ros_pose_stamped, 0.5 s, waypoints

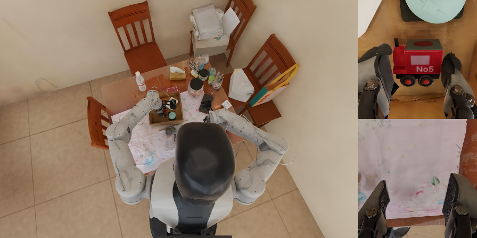R 425 -164 131, 26 7 -96, 29 -96 1, 65. L 501 165 55, 1 -20 -98, -100 -10 1, 52. Camera 35 58 1255, 33 -1 -94, 1 -100 1
right_pose: {position: {x: 0.4252, y: -0.1643, z: 0.1308}, orientation: {x: -0.980, y: -0.145, z: -0.136, w: 0.018}}
right_gripper: {position: 0.0654}
left_pose: {position: {x: 0.5006, y: 0.1645, z: 0.0552}, orientation: {x: 0.737, y: -0.668, z: 0.072, w: 0.072}}
left_gripper: {position: 0.0520}

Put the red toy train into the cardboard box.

right_pose: {position: {x: 0.4251, y: -0.1644, z: 0.1308}, orientation: {x: -0.980, y: -0.145, z: -0.137, w: 0.017}}
right_gripper: {position: 0.0662}
left_pose: {position: {x: 0.5026, y: 0.1668, z: 0.0409}, orientation: {x: 0.738, y: -0.668, z: 0.070, w: 0.069}}
left_gripper: {position: 0.0110}
